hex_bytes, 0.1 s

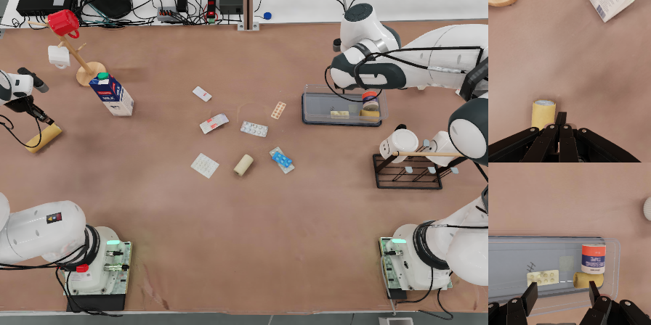R 386 902 629, 30 95 1, 95 -30 0, 71. L -727 928 521, 10 99 -2, 80 -9 -59, 1. Camera 1038, -2 93 36, 100 2 0

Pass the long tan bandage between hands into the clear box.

8008008008008008003407CA7BD80D8207F181D868
